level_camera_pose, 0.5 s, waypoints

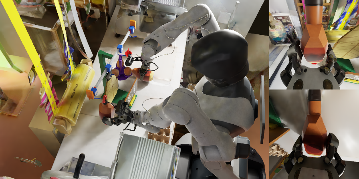R 60 1299 969, -15 99 -7, 29 11 95, 85. L -137 1119 601, -97 6 23, 23 -1 97, 84. Camera 1335, 0 84 55, 100 -1 0
R515825492485599493529511595085 L466780400403506523523499597084

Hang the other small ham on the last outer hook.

R520814494484598493529512595055 L466780400403507523523500597055
